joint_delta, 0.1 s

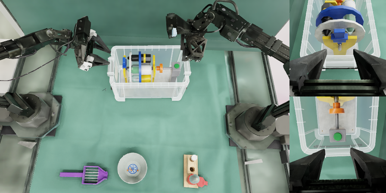R joints -36 -4 3 10 79 -41, 199 -141 242, -2 26 -97, 100 6 0, 45. L joints 48 -21 42 -61 41 84, 181 145 228, 5 -83 -56, -100 -6 0, 45. Camera -281 -12 924, 40 1 -92, 5 -100 1

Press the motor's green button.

done
